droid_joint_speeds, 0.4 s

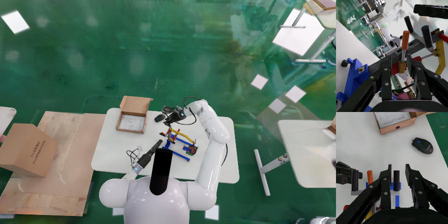R joints 132 -71 -83 48 -74 -76 52, 547 -18 281, 22 47 -86, 91 -40 1, 25. L joints -40 75 46 -23 -11 80 16, 431 18 170, 78 -60 14, -38 -28 88, 28. Camera -116 -36 1495, 52 0 -85, 3 -100 1

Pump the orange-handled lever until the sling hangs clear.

[0.04, -0.10, 0.02, -0.21, 0.03, -0.07, -0.12, 0.73, 0.00, 0.00, 0.00, -0.02, 0.00, -0.01, 0.00, 0.69]
